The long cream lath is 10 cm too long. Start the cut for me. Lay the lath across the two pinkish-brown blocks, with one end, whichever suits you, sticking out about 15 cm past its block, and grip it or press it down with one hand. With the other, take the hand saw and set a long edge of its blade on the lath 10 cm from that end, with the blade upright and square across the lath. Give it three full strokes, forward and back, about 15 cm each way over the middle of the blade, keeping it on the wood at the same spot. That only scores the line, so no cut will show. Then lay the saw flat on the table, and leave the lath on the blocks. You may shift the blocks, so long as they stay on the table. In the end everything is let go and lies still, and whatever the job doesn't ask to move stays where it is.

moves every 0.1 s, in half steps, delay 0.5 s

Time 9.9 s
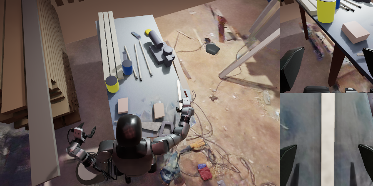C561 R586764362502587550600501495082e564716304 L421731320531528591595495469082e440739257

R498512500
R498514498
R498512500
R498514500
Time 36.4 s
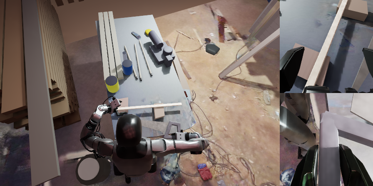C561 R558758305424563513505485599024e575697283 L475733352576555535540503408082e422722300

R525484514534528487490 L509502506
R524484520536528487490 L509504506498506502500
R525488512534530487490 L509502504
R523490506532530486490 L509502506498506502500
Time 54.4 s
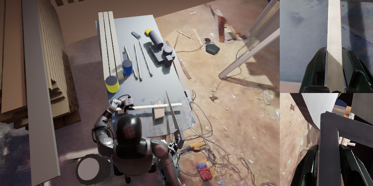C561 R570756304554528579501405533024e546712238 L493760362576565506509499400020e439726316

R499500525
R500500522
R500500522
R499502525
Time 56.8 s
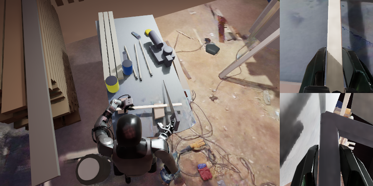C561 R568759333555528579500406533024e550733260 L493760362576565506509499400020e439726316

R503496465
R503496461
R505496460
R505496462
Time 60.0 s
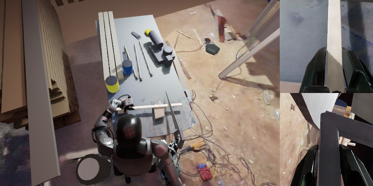C561 R570756304555528579501406533024e547712239 L493760362576565506509499400020e439726316

R499500525
R500500522
R500500522
R499500525
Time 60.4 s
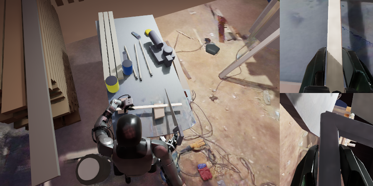C561 R570757310555528579502406533024e548717242 L493760362576565506509499400020e439726316

R499502527
R499502527
R499502527
R499502527
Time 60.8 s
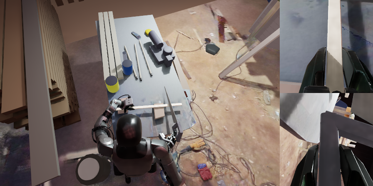C561 R569757316555528579502406533024e550722246 L493760362576565506509499400020e439726316

R499502525
R499502525
R497502525
R497504527
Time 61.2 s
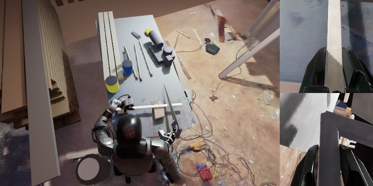C561 R569758322555528579501406533024e550727251 L493760362576565506509499400020e439726316

R497504529
R497504527
R497502525
R497502525
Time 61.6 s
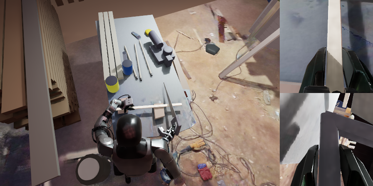C561 R568758327555528579501406533024e551730255 L493760362576565506509499400020e439726316

R499500504
R501498484
R502496469
R503494465
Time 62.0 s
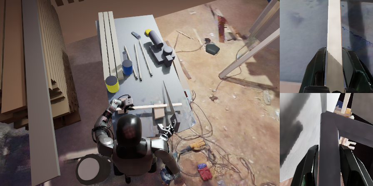C561 R568759332555528579501406533024e551733260 L493760362576565506509499400020e439726316

R503496463
R503496463
R504496467
R504496467
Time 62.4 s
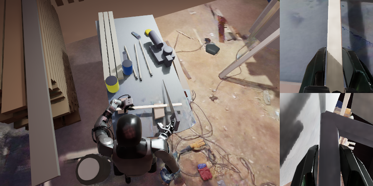C561 R568759333555528579500406533024e551733261 L493760362576565506509499400020e439726316

R503496465
R505496462
R505496462
R505496462
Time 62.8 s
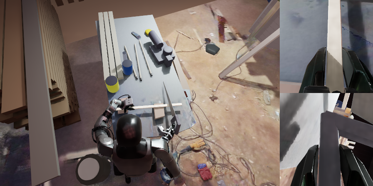C561 R568758327555528579500406533024e551730255 L493760362576565506509499400020e439726316

R505496462
R506496466
R506496466
R505494464
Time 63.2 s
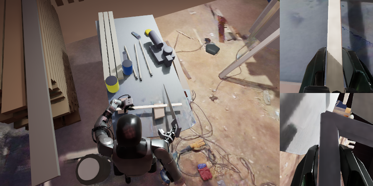C561 R568757322555528579500406533024e550726251 L493760362576565506509499400020e439726316

R507494462
R507494462
R507494462
R505494464
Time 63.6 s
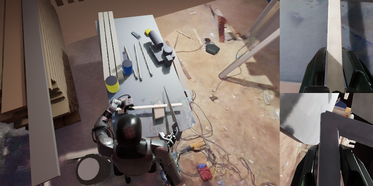C561 R569757316555528579500406533024e550722246 L493760362576565506509499400020e439726316

R506494466
R505496475
R506496477
R506496477
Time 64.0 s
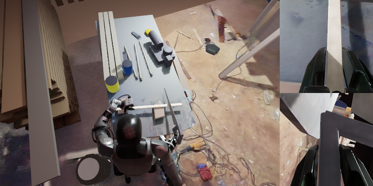C561 R570756310555528579501406533024e549717242 L493760362576565506509499400020e439726316

R505494473
R505494475
R506494477
R506494478
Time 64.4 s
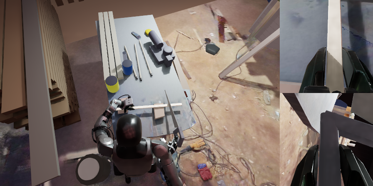C561 R570756306554528579501406533024e548713240 L493760362576565506509499400020e439726316

R506494480
R506494480
R507494482
R505494483
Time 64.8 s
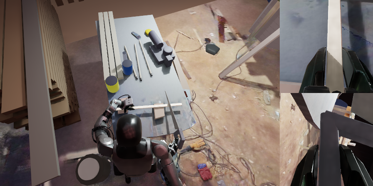C561 R570756303554529579502406533024e547711238 L493760362576565506509499400020e439726316

R505494485
R505494485
R505496485
R505496483
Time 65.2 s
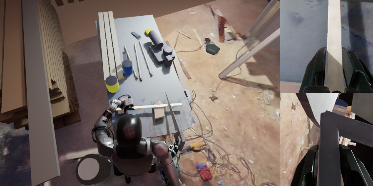C561 R570756300555529579502406533024e547709237 L493760362576565506509499400020e439726316

R505494483
R505494483
R505494483
R505496483
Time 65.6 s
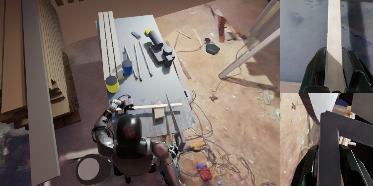C561 R571755299555529579502406533024e546708237 L493760362576565506509499400020e439726316

R505496483
R505496485
R506494489
R506494491
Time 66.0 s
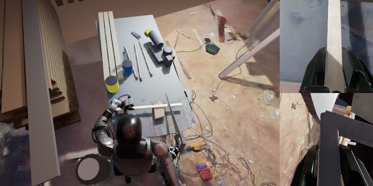C561 R571755297554529579502406533024e546706236 L493760362576565506509499400020e439726316

R504494491
R504494491
R504494491
R505496493
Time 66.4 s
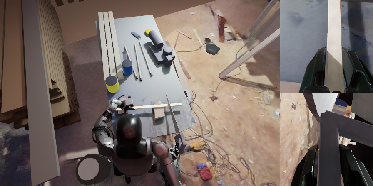C561 R571755296554528579502406533024e546706236 L493760362576565506509499400020e439726316

R503498495
hold
hold
hold
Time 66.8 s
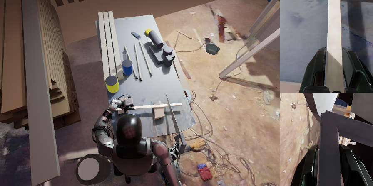C561 R571755296555528579502406533024e546705236 L493760362576565506509499400020e439726316

hold
R500496500
R500490500
R501478506501500506490
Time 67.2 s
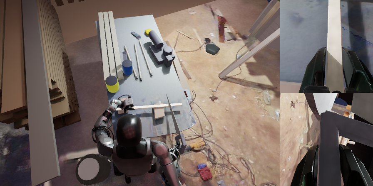C561 R571755295555528578501406533024e546705236 L493760362576565506509499400020e439726316

R501470514502502510490
R503468526506502519490
R503470536509504525490
R503474538511502524490
R502484540511504526490
R504492542511506528490
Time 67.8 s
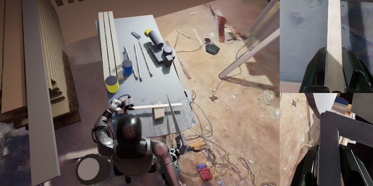C561 R572753294556531577503407536024e546702235 L493760362576565506509499400020e439726316

R502494542511504526490
R502494544513504528490
R503496546513504528490e500522502
R503496546513504526490e496526503
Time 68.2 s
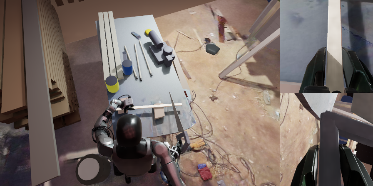C561 R573750297555537575516407534024e548699236 L493760362576565506509499400020e439726316

R503494546513504526490
R503494548513502528490
R503494546513502526490
R503492546513504526490
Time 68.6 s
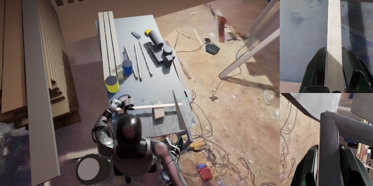C561 R574752302552545573533411531024e550700237 L493760362576565506509499400020e439726316

R505494546513504526490
R506492544513504524490
R506492544513504526490
R507492546513504526490
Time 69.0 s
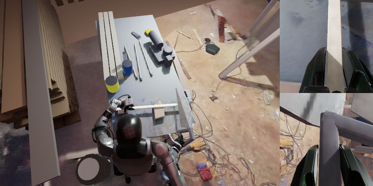C561 R575754307548551571550417526024e550704238 L493760362576565506509499400020e439726316

R508492543513506524490
R510492543511506524490
R510494543511506526490
R510492541513504524490
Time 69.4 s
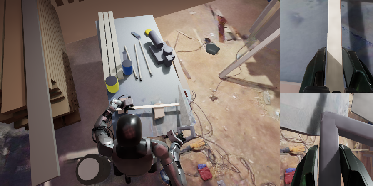C561 R576756312542556571564426521024e552709240 L493760362576565506509499400020e439726316

R510492543512504522490
R513492544513506524490
R511490545512506522490
R512492542512506522490
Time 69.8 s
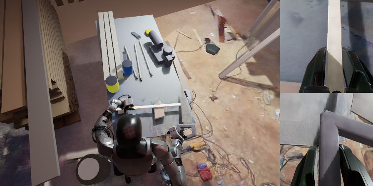C561 R576758317535561571577438515024e554714244 L493760362576565506509499400020e439726316

R513492544513504524490
R513490546513504524490
R513488546513506524490
R513488546513506524490
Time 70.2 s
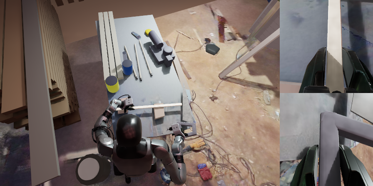C561 R577760322528565571587452510024e555719248 L493760362576565506509499400020e439726316

R513488546514506522490
R515488546514506522490
R513488546514506522490
R513488546514504522490
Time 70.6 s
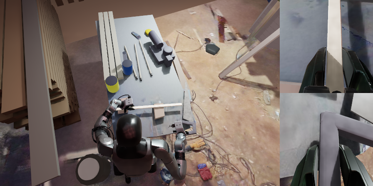C561 R578763327520568571594467504024e557723253 L493760362576565506509499400020e439726316

R511482539514502512490
R509482535514500510490
R505480540516498507490
R504482544516496509490
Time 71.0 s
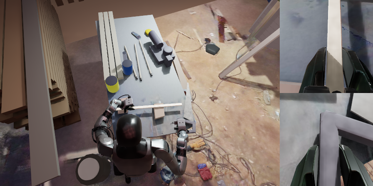C561 R579765331513569571599483498024e558727258 L493760362576565506509499400020e439726316

R506482542516496509490
R504482534513496506490
R499484529511490504490
R495484527508486500490
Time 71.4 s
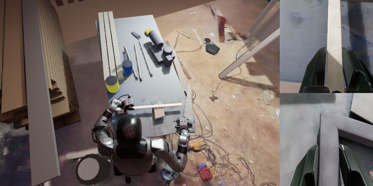C561 R579768334508570571600494495024e559728262 L493760362576565506509499400020e439726316

R493486528508482500490
R491488526509484502490
R494488523508486500490
R492488522508486500490
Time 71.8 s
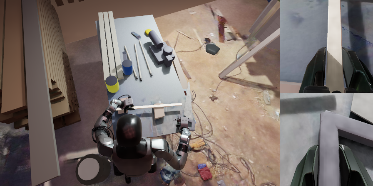C561 R580769337504567574600500495024e559729265 L493760362576565506509499400020e439726316

R490488520506484501490
R487488519506484501490
R487488519504484501490
R487490517504484501490
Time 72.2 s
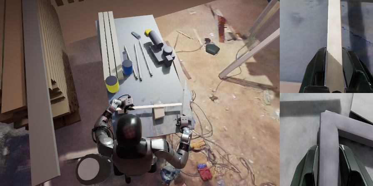C561 R579769339497566575600501503024e561728266 L493760362576565506509499400020e439726316

R487490517504484501490
R489492516506488501490
R490496514504490501490
R490498514504490501490
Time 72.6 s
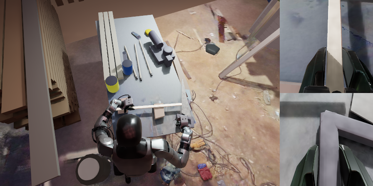C561 R578769340492566575600501510024e562728267 L493760362576565506509499400020e439726316

R492498512502492502490
R494500509502494502490
R495502507
R497502507
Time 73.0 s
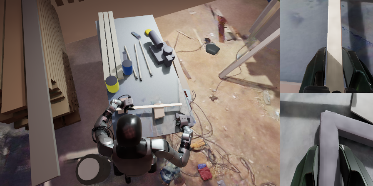C561 R577769341487565575599501516024e563727268 L493760362576565506509499400020e439726316

R497500507
R497500507
R497498507
R497500507
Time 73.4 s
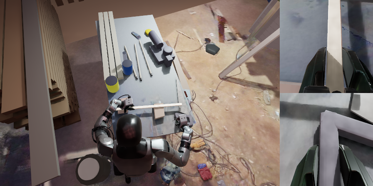C561 R576769342485564575598500520024e563727269 L493760362576565506509499400020e439726316

R497500505
R499500504
R499500504
R499498504500500502526 L500500500500500500530
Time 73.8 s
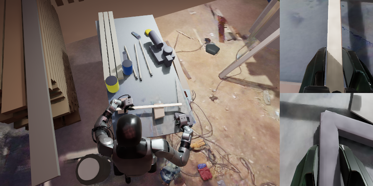C561 R576769342484564575598500521024e563727269 L493760362576565506509499400020e439726316

R500498502500500500526 L500496500500500500530
R500488502502500500522 L502488500502502500525
R505482505502502500505 L504478501504502497506
R505456503 L502452502
R506432501 L500428502504504497500
R505404495508498499500 L490406500503504495500
R504390491512498498500 L481400495503504495500
R503404493512498500533 L481416495503504493533
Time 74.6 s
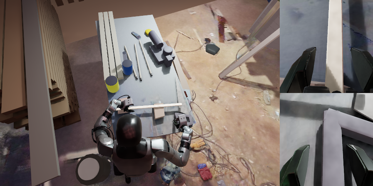C561 R575770342483565574598501521048e563727269 L491761362575566506511497401048e439725316

R502420500512498500533 L489432496503504493533
R502446510510496500520 L501458496503504493520
R500464512510496498500 L504470497503504495500
R499474516510496498500 L508480499503504495500
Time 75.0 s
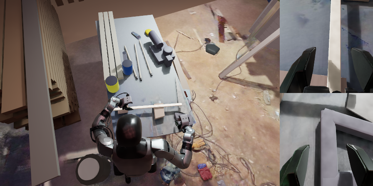C561 R577762337485568572598501519049e565723266 L489752362574567507511498401048e436722316

R499476516510498498500 L508482500504504497500
R501478516510498498500 L506482501506504497500
R501478514508498499500 L506482501506504497500
R500484510506498499500 L506488499504504497500
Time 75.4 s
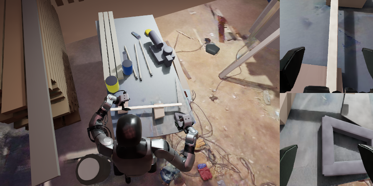C561 R577754335485567572598501519080e566720262 L485744362574567507512497401080e433718316

R500488508 L504492499
R499492506 L502494500
R499496504
hold
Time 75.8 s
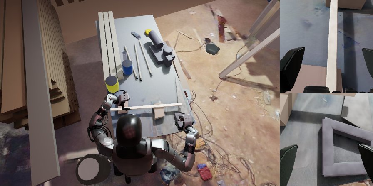C561 R577753335485566573598501519080e566719262 L486743362575566507511498401080e433718317

hold
hold
hold
hold
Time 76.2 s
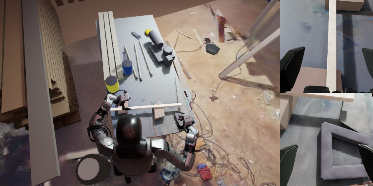C561 R577751336485565575598500520080e566719263 L486742362575565506510499400080e433718317

hold
hold
hold
hold
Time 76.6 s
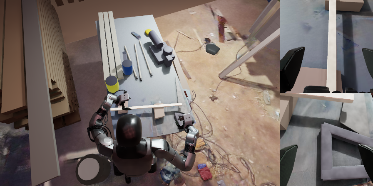C561 R577751337485565575598500520080e566719263 L486742362575565506509499400080e433718317

hold
hold
hold
hold
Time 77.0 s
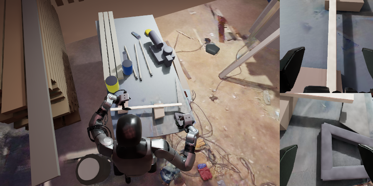C561 R577751337485565575598500520080e566719263 L486742362575565506509499400080e433718317

hold
hold
hold
hold
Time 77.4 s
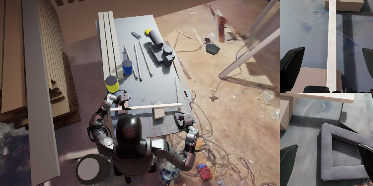C561 R577751337485565575598500520080e566719263 L486742362575565506509499400080e433718317

done
